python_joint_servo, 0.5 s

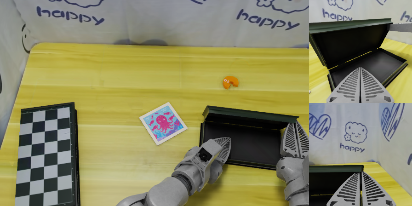R joints -120 1 17 -121 11 8 8, 418 -379 114, 98 -13 -16, -13 -99 0, 2. L joints 81 12 50 -109 -3 30 11, 404 -217 18, 67 -59 -46, -67 -75 -1, 0. Camera 35 -16 861, 51 2 -86, 3 -100 0
right.servo_j([-2.087, 0.013, 0.296, -2.105, 0.199, 0.144, 0.146])
right.gripper.move(0.002)
left.servo_j([1.417, 0.202, 0.874, -1.903, -0.059, 0.521, 0.198])
left.gripper.move(0.000)

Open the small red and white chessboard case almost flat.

right.servo_j([-1.856, -0.124, 0.344, -2.359, 0.289, -0.656, 0.033])
right.gripper.move(0.000)
left.servo_j([1.419, 0.201, 0.870, -1.902, -0.066, 0.528, 0.195])
